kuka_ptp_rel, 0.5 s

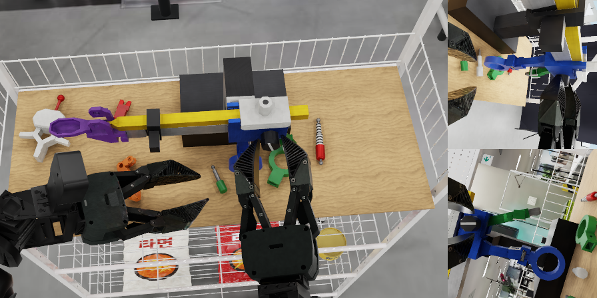R joints 7 -7 37 -110 -166 -20 36, 517 -41 191, 100 -2 2, 3 96 -29, 28. L joints -32 41 -57 -73 38 -7 -45, 507 56 79, 24 -91 -34, -97 -26 0, 35. Camera 239 38 774, 43 -3 -90, -8 -100 0

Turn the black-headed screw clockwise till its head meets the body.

R: PTP_REL {A1 -2.85, A2 -2.22, A3 4.52, A4 -1.51, A5 9.17, A6 -11.87, A7 -0.90}
R: GRIP(27.3)
L: GRIP(36.2)
